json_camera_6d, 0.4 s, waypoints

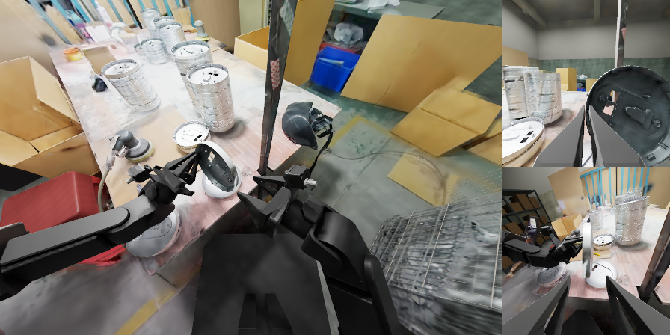R -2 44 305, -79 -41 46, 62 -52 59, 53. L -146 -30 370, 61 -79 13, 77 54 -34, 7. Base. Camera 461, -1 -51 -86
{"right": {"position": [-0.002, 0.044, 0.305], "rotation": [0.002, -0.746, -0.666, 0.615, -0.524, 0.588], "gripper": 0.053}, "left": {"position": [-0.146, -0.030, 0.370], "rotation": [-0.198, -0.305, -0.932, 0.771, 0.539, -0.340], "gripper": 0.007}, "base": [0.000, 0.000, 0.000]}

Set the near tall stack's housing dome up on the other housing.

{"right": {"position": [-0.014, 0.036, 0.308], "rotation": [0.029, -0.753, -0.657, 0.619, -0.503, 0.604], "gripper": 0.055}, "left": {"position": [-0.146, -0.030, 0.370], "rotation": [-0.198, -0.305, -0.932, 0.771, 0.539, -0.340], "gripper": 0.002}, "base": [0.000, 0.000, 0.000]}
